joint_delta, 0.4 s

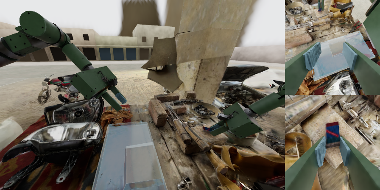R joints 59 37 -52 -109 133 52 -27, 468 -350 86, 25 44 -86, 86 -51 0, 26. L joints -34 63 -9 -95 -140 73 23, 443 81 251, -12 -63 -76, -99 17 1, 48. Torso joints 466. Base. Camera 132 -3 430, 91 0 -42, 0 -100 0

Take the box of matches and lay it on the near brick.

R499501500500499500500532 L500500500500500500500499 B500500500
